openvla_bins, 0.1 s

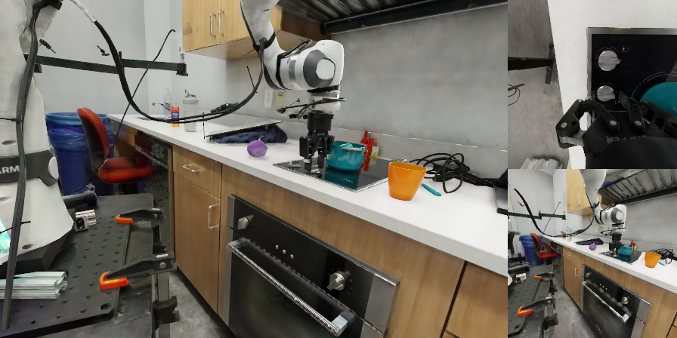R 185 -7 765, -6 96 26, 76 -13 64, 59. Camera 201, 6 -96 -26

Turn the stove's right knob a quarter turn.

128 128 128 128 128 128 161
